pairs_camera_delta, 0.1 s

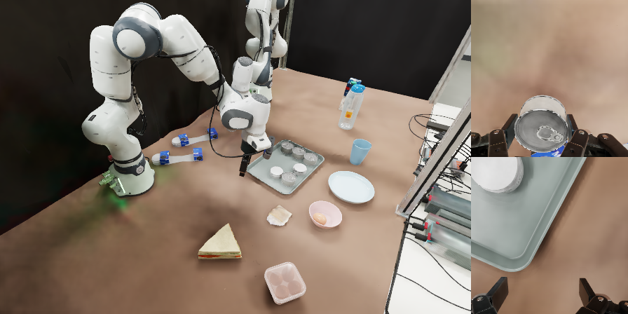R 39 54 1107, -15 75 64, -26 60 -76, 88. L -15 -171 1335, -17 74 65, -22 61 -76, 64. Camera 801, 0 -77 -64

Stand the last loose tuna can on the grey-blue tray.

R: position x=-32 y=-12 z=+1 rotation rx=+1.0 ry=-2.0 rz=-2.9 grip=-1 | L: position x=+26 y=+27 z=-25 rotation rx=+1.0 ry=+1.6 rz=+2.8 grip=-40
